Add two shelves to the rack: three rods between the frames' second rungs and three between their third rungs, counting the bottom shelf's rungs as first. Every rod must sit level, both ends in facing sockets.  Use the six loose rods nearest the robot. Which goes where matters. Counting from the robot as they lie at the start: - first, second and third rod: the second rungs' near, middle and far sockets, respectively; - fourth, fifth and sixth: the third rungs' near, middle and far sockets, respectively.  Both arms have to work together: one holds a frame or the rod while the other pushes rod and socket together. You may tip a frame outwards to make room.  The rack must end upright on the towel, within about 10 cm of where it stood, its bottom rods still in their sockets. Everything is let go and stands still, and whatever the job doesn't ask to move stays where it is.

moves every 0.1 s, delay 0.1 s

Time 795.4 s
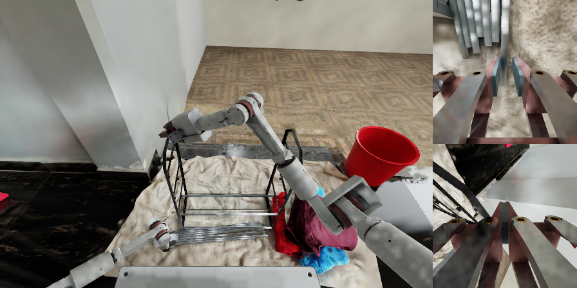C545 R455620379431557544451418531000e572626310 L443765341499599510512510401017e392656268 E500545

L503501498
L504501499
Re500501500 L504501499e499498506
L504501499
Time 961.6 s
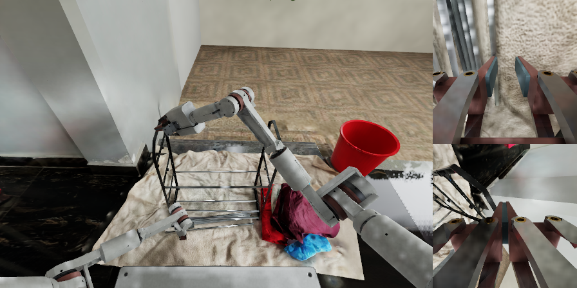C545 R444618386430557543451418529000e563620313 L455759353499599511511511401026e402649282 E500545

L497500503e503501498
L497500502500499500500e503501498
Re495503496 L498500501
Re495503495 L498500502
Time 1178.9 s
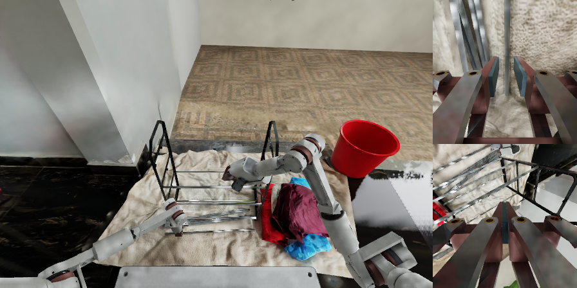C545 R500648358459579545418447519000e584646287 L451755354499599511505511401021e398649281 E500545

R491490502499501503500
R491490502500501503500
R490489502500500503500e496495507
R490489503499500503500e495495508
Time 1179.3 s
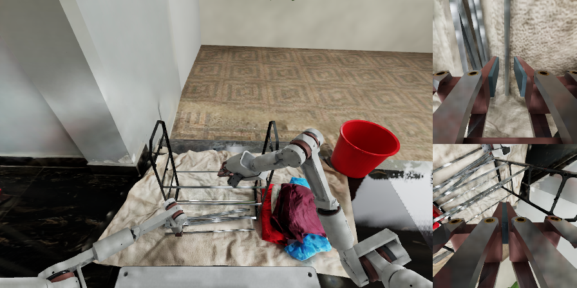C545 R496644359456578545420443520000e581645289 L451755354499599511505511401021e398649281 E500545

R491489503
R490490502500500503500
R490489502500501503500
R491489502499501503500
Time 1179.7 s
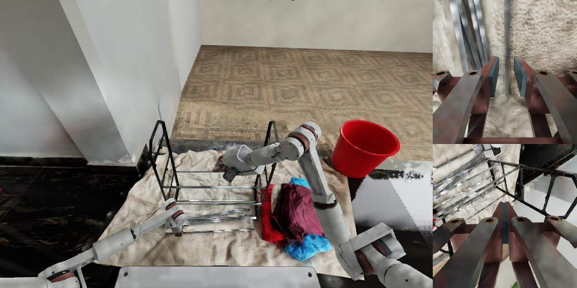C545 R492639360453576545423440521000e578643292 L451755354499599511505511401021e398649281 E500545

R491489503
R491491503500500503500
R490490502500500503500
R491490502499501503500
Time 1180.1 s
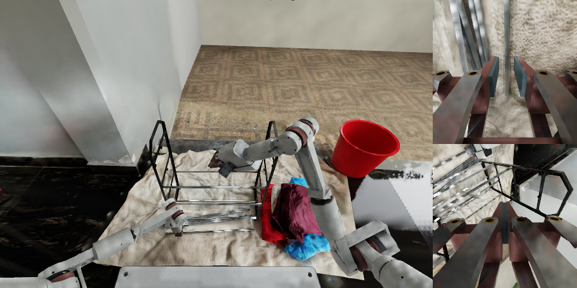C545 R488635361450575544425437521000e575641293 L451755354499599511505511401021e398649281 E500545

R490489502499501503500
R490488502500500503500
R490488502500500503500e499493509
R491489503499500503500e500493510
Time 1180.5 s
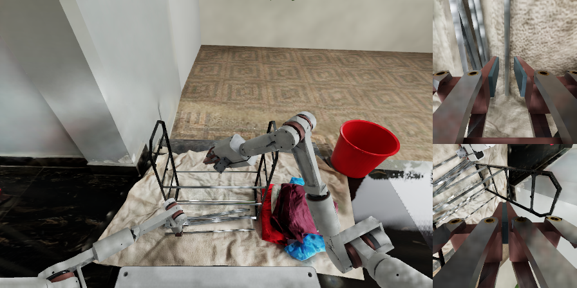C545 R484630361447573544429434523000e572639295 L451755354499599511505511401021e398649281 E500545

R492491503
R490492503500501502500
R489491504500501503500
R489492504499500503500
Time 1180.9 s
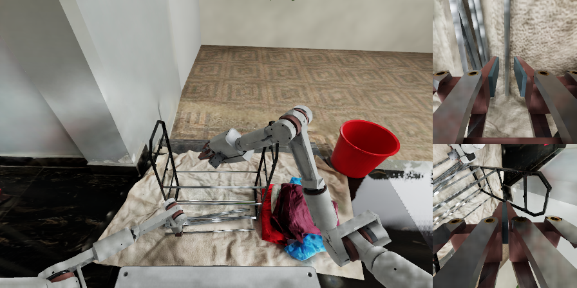C545 R480627363445571544431432524000e571637298 L451755354499599511505511401021e398649281 E500545

R489491504499500503500e501493509
R488491504500500503500e502493510
R490492505500500502500
R490493504499501502500
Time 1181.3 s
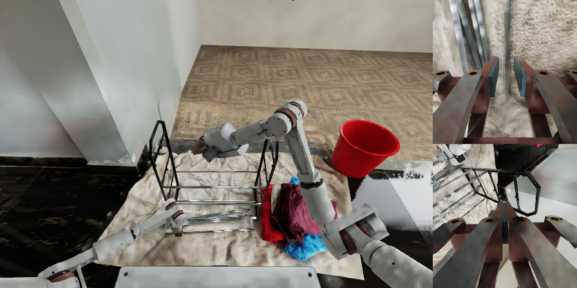C545 R476623365442569543434429525000e569635300 L451755354499599511505511401021e398649281 E500545

R489495505500501503500
R488497506e502495507
R488499507499500502500e503493509
R489498509
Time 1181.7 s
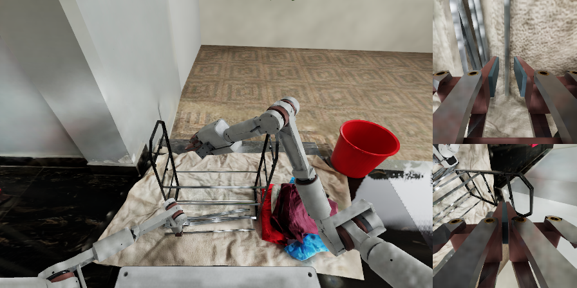C545 R471621367440567543436427525000e568633302 L451755354499599511505511401021e398649281 E500545

R488498507500500502500
R487497507500500503500
R490499505
R491499506499500501500e502494507
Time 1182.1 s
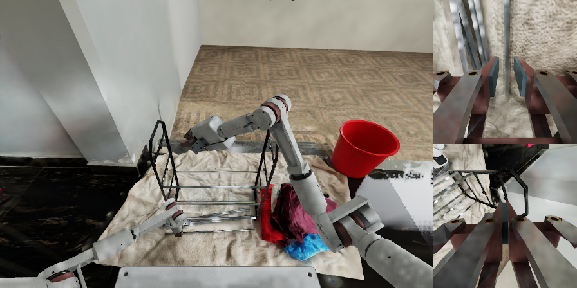C545 R466621370438566543439425526000e567631303 L451755354499599511505511401021e398649281 E500545

R489499507499500502500e502493508
R489499508
R488499507500501502500
R487498507
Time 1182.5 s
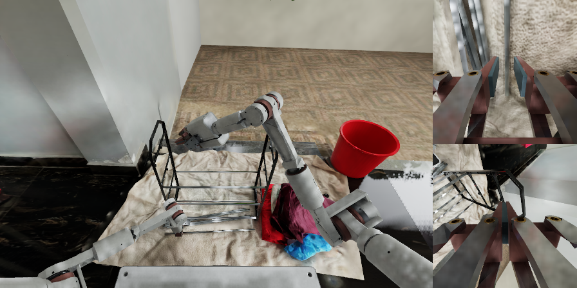C545 R461620373436564543441424527000e566629305 L451755354499599511505511401021e398649281 E500545

R488499507499500502500
R490499506e501495506
R490500506500500502500e502495506
R489499507
